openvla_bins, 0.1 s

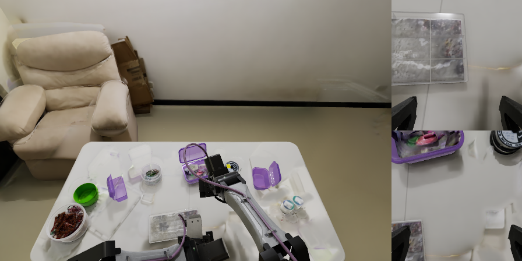R 83 232 812, -1 30 95, 100 -8 4, 89. L 5 404 759, 4 11 99, 99 -16 -2, 72. Camera 911, 0 -68 -73

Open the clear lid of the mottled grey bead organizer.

122 130 127 122 128 128 255 123 133 128 128 124 126 229
